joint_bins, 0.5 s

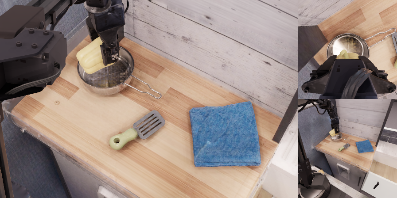R joints 25 24 1 1 66 55, 341 155 73, 1 -1 -100, -50 -86 1, 40. Camera 5 -166 595, 46 32 -83, 57 -82 0

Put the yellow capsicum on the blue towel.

106 119 143 128 123 105 162
